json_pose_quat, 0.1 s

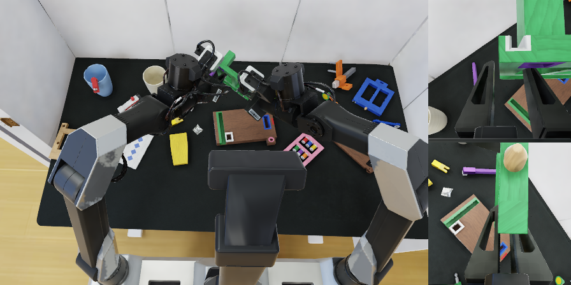R 403 -35 288, 66 50 -57, 73 -60 32, 12. L 450 41 300, 75 -50 -44, -60 -79 -14, 30. Camera -30 40 968, 39 1 -92, 1 -100 -1
{"right": {"position": [0.403, -0.035, 0.288], "rotation": [0.058, -0.768, -0.442, -0.461], "gripper": 0.012}, "left": {"position": [0.450, 0.041, 0.300], "rotation": [0.114, 0.791, -0.305, 0.518], "gripper": 0.030}}

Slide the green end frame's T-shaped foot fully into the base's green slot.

{"right": {"gripper": 0.000}, "left": {"position": [0.455, 0.038, 0.294], "rotation": [0.111, 0.793, -0.301, 0.518]}}
